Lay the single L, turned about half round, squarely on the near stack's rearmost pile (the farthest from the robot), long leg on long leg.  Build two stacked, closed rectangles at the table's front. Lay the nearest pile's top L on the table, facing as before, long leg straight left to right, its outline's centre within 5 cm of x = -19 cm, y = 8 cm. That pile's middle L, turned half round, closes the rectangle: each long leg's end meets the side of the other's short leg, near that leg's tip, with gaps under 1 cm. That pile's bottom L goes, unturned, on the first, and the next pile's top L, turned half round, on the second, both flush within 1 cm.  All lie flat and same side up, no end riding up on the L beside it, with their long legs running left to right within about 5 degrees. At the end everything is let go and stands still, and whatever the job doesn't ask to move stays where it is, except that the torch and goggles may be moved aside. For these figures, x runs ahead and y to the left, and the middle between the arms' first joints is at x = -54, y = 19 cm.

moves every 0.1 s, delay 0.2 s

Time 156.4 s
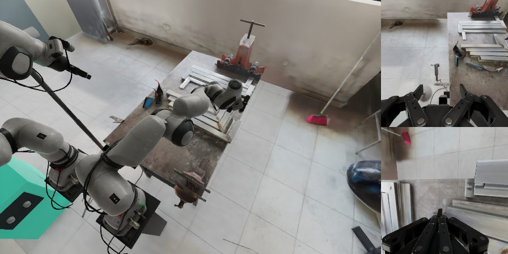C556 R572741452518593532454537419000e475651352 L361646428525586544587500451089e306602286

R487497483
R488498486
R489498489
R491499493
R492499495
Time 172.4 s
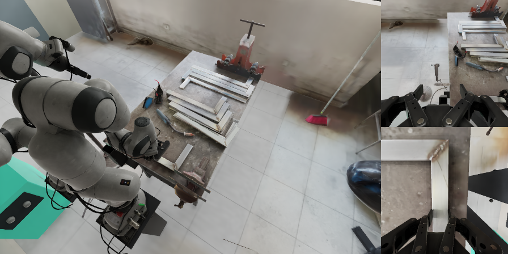C556 R442744357499600497450497413039e425577316 L361646428525586544587500451089e306602286

R511505519503499499490
R510504518
R509503518
R509503517
R509503517
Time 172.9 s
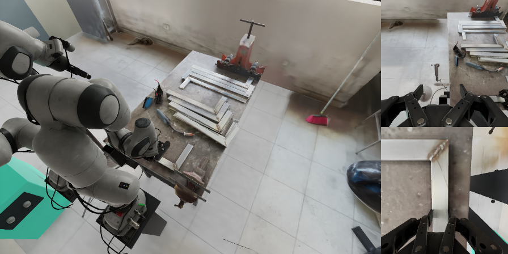C556 R442745358499600498450498413039e426578319 L361646428525586544587500451089e306602286

R508503516
R506502511
R503502506
hold
hold
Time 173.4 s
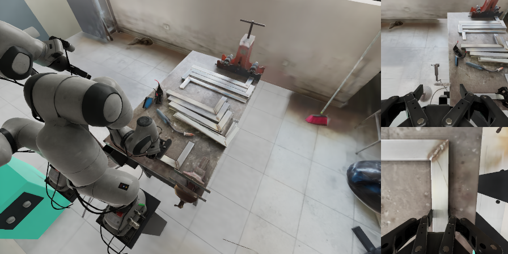C556 R444746362500600500451500413040e427578321 L361646428525586544587500451089e306602286

R499501498
R499501498
R499501498
R499501498
R499501498
R499501498
R499501498
R499501498
R499501498499500500515
R499501498499500500515
R499501498499500500515
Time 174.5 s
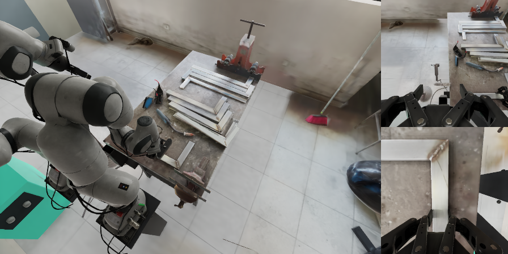C556 R445746363500600500451500413039e427579321 L361646428525586544587500451089e306602286

R499500499500500500507
hold
R500498501
R499498501
R499498501
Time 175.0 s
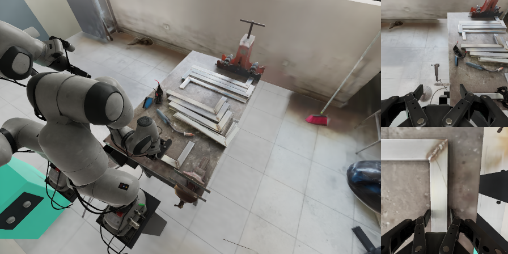C556 R444747362500600500451500413054e427578321 L361646428525586544587500451089e306602286

R499498500
R499498500
R499498500
R501486501
R503473502
R515471508
R524473512500503501500
R532478516500504501500
R538485518499503501500
R541490519498502501500
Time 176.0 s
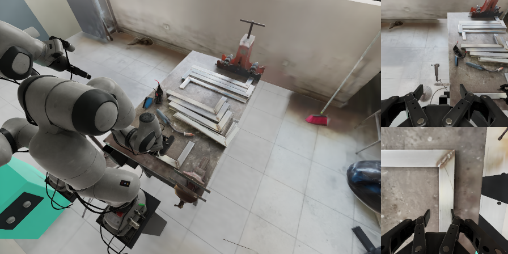C556 R451740366501600502450502414054e428576315 L361646428525586544587500451089e306602286

R545492519
R535497512
R536500512497501501500
R537501513497501501500
R542501516497501501500
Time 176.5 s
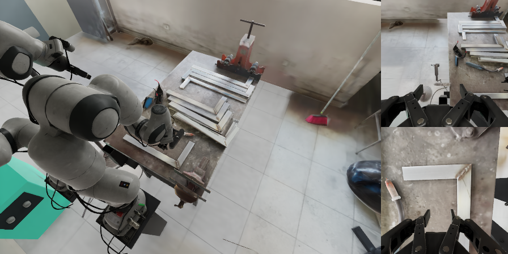C556 R464735374501600503447503415054e430576314 L361646428525586544587500451089e306602286

R534502511497501501500
R536502512496501501500
R537502513496501501500
R542500517497501501500
R534502513497501501500
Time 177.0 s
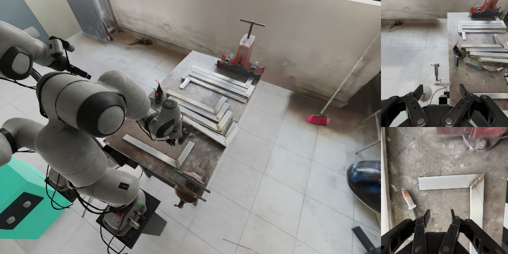C556 R475733379501600503445503416054e432578318 L361646428525586544587500451089e306602286

R536502513497501501500
R538502514497501501500
R543501517497501502500
R534502512497500502500
R536503513497500502500
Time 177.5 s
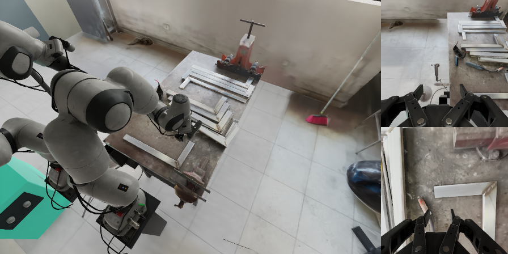C556 R489731387501600503443503418054e436581323 L361646428525586544587500451089e306602286

R537503515497501501500
R542502518497501501500
R533503514497501501500
R535503514497501502500
R537503515497501502500
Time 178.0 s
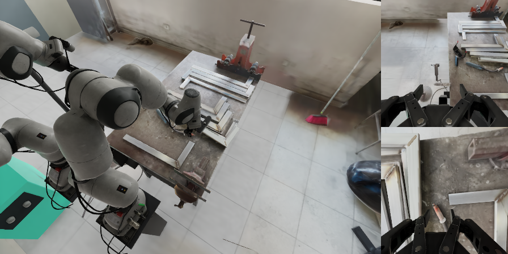C556 R502728393502600502442503419054e440584328 L361646428525586544587500451089e306602286

R539503516497501502500
R533504513
R529505512
R525506510
R522505509
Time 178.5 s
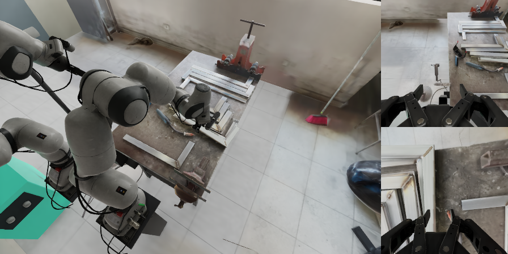C556 R514727398501600502440502420054e444588333 L361646428525586544587500451089e306602286

R520505508
R517505506498500502500e506513516
R515506505
R513506504
R512506503
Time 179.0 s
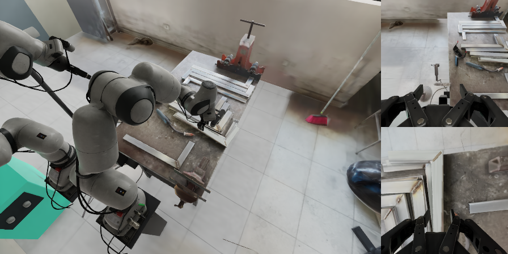C556 R520726402501600502439502421054e447591336 L361646428525586544587500451089e306602286

R510506504
R509505503
R507505502
R505506500
R504506498
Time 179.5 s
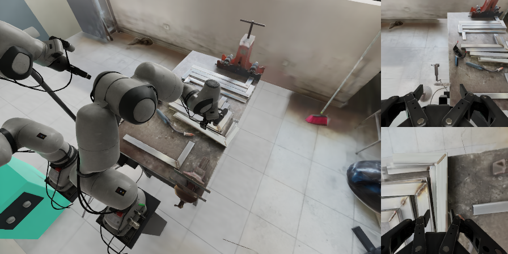C556 R523726403501600502439502421054e448593338 L361646428525586544587500451089e306602286

R503506498
R502506497
R502506497
R502506498
R501504499
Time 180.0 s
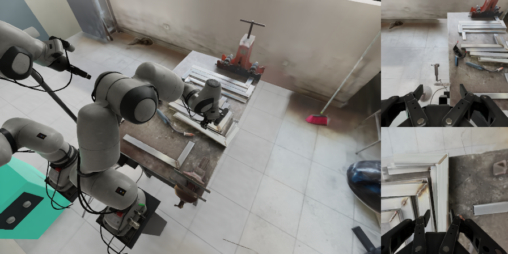C556 R524726403500600501440501420054e448594339 L361646428525586544587500451089e306602286

R500502501
hold
hold
hold
hold
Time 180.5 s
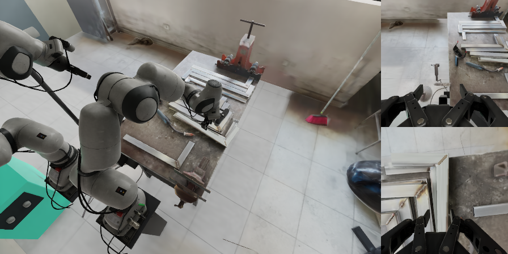C556 R524728404500600500440500420054e449595340 L361646428525586544587500451089e306602286

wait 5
R497512497
R495521496
R495523495
R496527497
R498527499
R499525500
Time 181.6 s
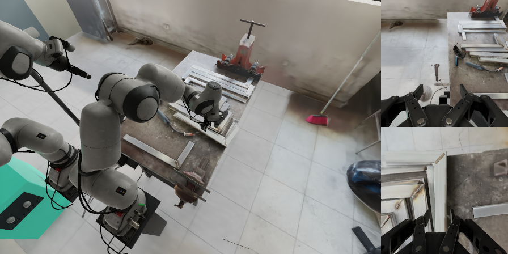C556 R523732402498600498439498421054e449596342 L361646428525586544587500451089e306602286

R499520501
R500517501
R501514501502499498500
R501513501502499498500
R501514501
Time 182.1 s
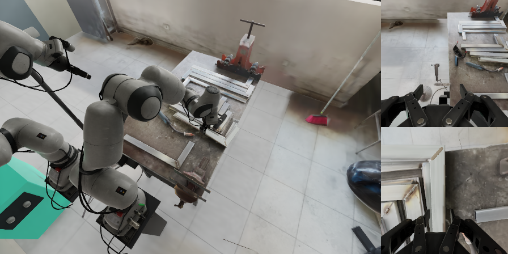C556 R522738401498600498439497421054e450599344 L361646428525586544587500451089e306602286

R501511501
R501512501
R501512502
R502510502
R502508502
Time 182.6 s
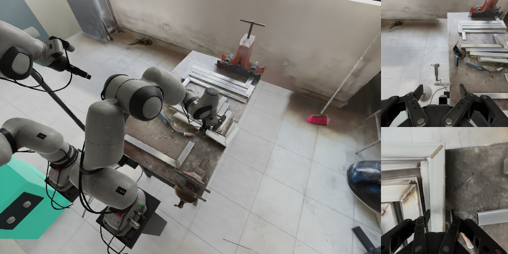C556 R522741401499600498440498420054e450600345 L361646428525586544587500451089e306602286

R502506502
R502505502
R502504502
R502504501
R501503499
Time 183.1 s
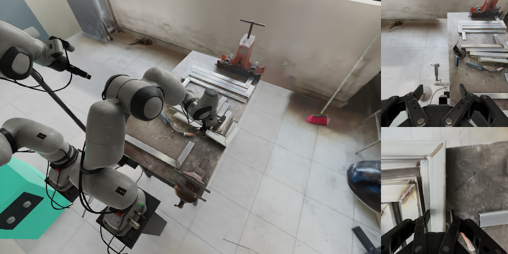C556 R522742402499600498440498420054e451601346 L361646428525586544587500451089e306602286

R500502499
hold
hold
hold
hold
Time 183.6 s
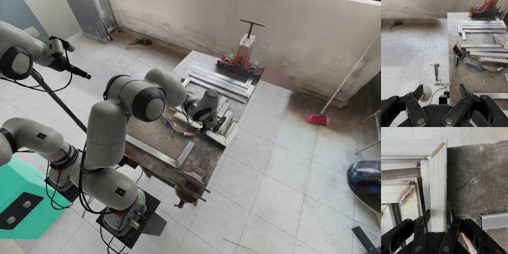C556 R523743402500600500440500420054e452601345 L361646428525586544587500451089e306602286

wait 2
R499499500500500500475
R499499500500500500475
R499499500500500500478
R499499499500500500488
R499499499500500500491
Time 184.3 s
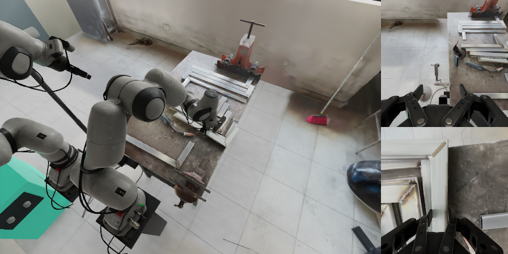C556 R523743402500600500440500420040e452601345 L361646428525586544587500451089e306602286

R499499499500500500490
R499499499500500500490
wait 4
R498494499
R497489499
R493475500500499500490
R489461502500498500490
R482453507500490500490
R475448510499482500490
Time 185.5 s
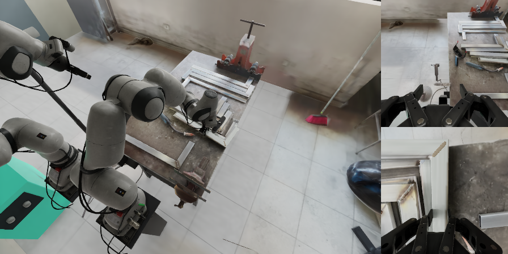C556 R522742402500600500440500420039e451600344 L361646428525586544587500451089e306602286

R471454509499476500490
R470461507499474500490
R471472504499473500490
R473480502499472500490
R475486500498472499490
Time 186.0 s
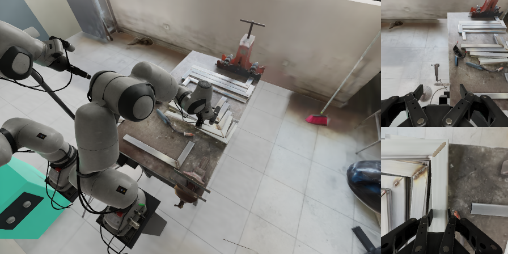C556 R511729407500600501463501407039e445592339 L361646428525586544587500451089e306602286

R476489499499472499490
R477491500499472499490
R479491501500471498490
R480491503501471498490
R481491503501471498490
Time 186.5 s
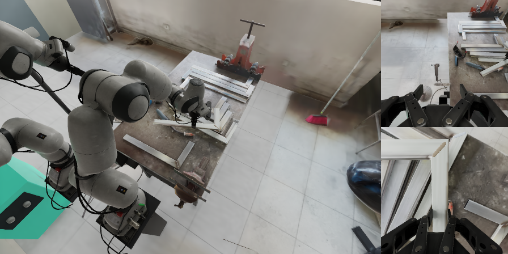C556 R500729407498600499498499400039e442589336 L361646428525586544587500451089e306602286

R481491503501472498490
R482491503501472497490
R482491503501472497490
R482491503501472498490
R482490504501472498490
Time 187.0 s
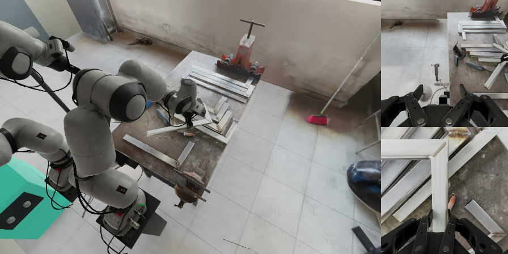C556 R490730407498600499533500406039e440587334 L361646428525586544587500451089e306602286

R482490504502472498490
R483490504502472498490
R483491504502472498490
R483491504501472497490
R484491504502472497490
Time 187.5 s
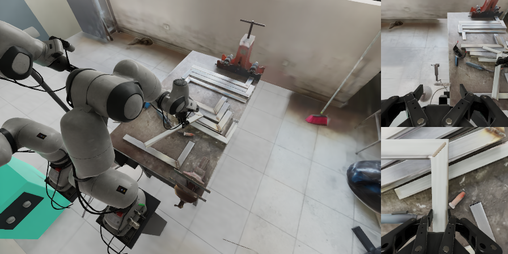C556 R480731408497600499564501423039e438586333 L361646428525586544587500451089e306602286

R484491504502472498490
R483491504502472498490
R484491504502472498490
R484491505502472498490
R484491505502472498490
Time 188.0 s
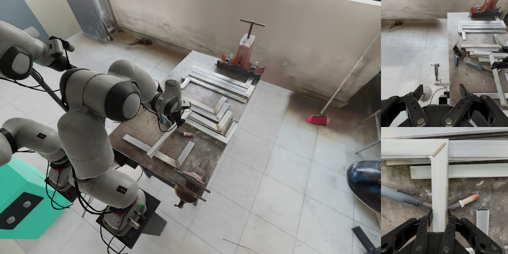C556 R470732408498600499587501450039e436585332 L361646428525586544587500451089e306602286

R484491506502472498490
R484491506502472497490
R484491506502472497490
R484491506502472498490
R484491507502472498490
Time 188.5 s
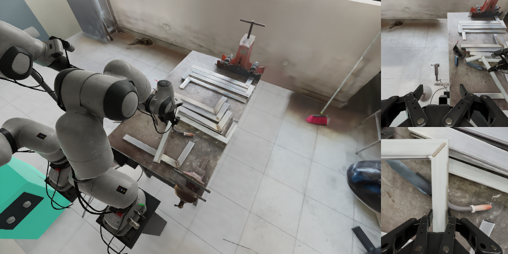C556 R461733409498600499598502480039e434584331 L361646428525586544587500451089e306602286

R484491508502472498490
R484491508502472498490
R484490509502472498490
R484490509502472498490
R484490510503472498490
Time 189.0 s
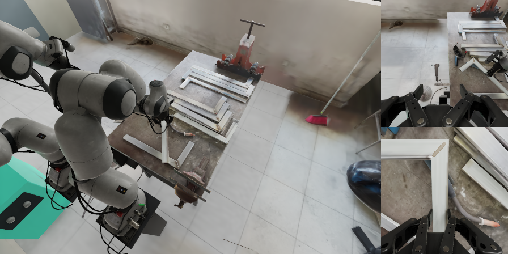C556 R450734409497600498598503519039e432584331 L361646428525586544587500451089e306602286

R484490511503472498490
R483490511503472498490
R483489511502472498490
R483489512502472498490
R483489513502473498490
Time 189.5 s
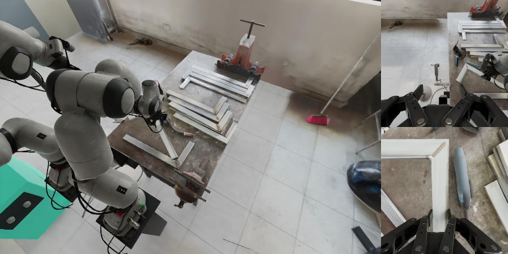C556 R442734410497600498587503549039e431584331 L361646428525586544587500451089e306602286

R491489511502480498490
R493490511502482498490
R495490511502484497490
R494490511502484497490
R496490511502487498490
